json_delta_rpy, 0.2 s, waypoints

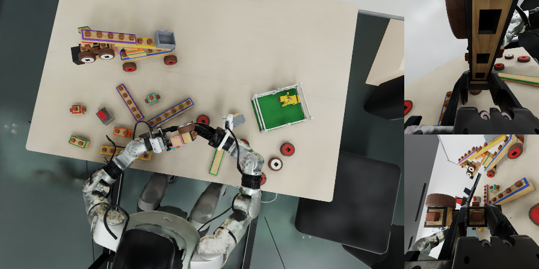R 343 -13 144, 26 96 -4, 39 -15 -91, 31. L 314 23 120, 52 -85 8, -81 -53 -26, 31. Camera 268 -50 935, 7 1 -100, 25 -97 0

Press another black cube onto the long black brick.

{"right": {"position": {"x": 0.0, "y": 0.0, "z": 0.4}, "rotation": {"roll": 0.0, "pitch": -0.1, "yaw": 0.1}, "grip": 0.63}, "left": {"position": {"x": 0.1, "y": -0.3, "z": 0.8}, "rotation": {"roll": -0.1, "pitch": 0.1, "yaw": -0.1}, "grip": 0.00}}
